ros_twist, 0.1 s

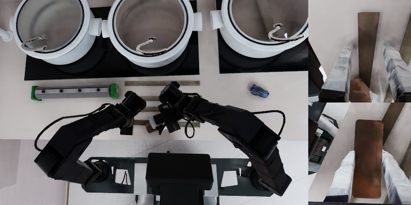R 189 74 37, -30 62 -72, 91 41 -2, 38. L 198 186 12, 1 -1 -100, 100 -3 1, 40. Camera 149 -2 851, 15 11 -98, 2 -99 -11

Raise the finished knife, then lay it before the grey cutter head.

right_twist: {linear: {x: -0.017, y: -0.025, z: 0.009}, angular: {x: -0.02, y: 0.02, z: 0.00}}
right_gripper: {position: 0.000}
left_twist: {linear: {x: 0.000, y: 0.000, z: 0.000}, angular: {x: 0.00, y: 0.00, z: 0.00}}
left_gripper: {position: 0.039}
